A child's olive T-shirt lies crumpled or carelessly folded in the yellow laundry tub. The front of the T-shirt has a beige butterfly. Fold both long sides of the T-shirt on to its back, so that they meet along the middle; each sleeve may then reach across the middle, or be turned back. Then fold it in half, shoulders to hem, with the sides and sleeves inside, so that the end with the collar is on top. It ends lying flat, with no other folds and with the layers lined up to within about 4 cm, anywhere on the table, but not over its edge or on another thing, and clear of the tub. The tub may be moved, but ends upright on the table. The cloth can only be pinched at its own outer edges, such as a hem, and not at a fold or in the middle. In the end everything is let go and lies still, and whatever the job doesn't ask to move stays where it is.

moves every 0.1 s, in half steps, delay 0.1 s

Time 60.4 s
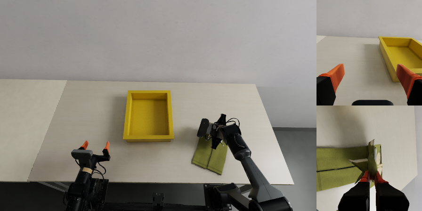C555 R570705344506586550532451581011 L428709334509523597599493492100

R471564447504500494490
R474566450504500494490
R475568452504500494490
R475568453504502494490
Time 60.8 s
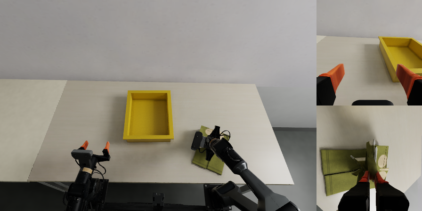C555 R565714336508585552530448580011 L428709334509523597599493492100

R475568453506502494490
R475568453507502495490
R475566453507502495490
R482558460507502495490
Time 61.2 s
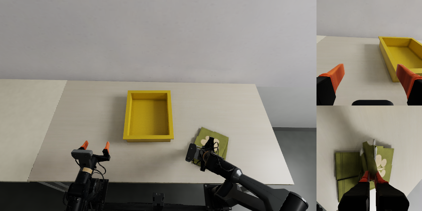C555 R560724328509583555529445578011 L428709334509523597599493492100

R486550467504502494490
R497534480502502493490
R506520492502502493490
R509512497501500491514
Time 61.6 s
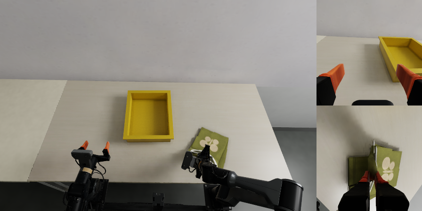C555 R556730323508582557530443577011 L428709334509523597599493492100

R512510498501500491513
R512508498499498492510
R513508500499500492500
R510508499499500492500
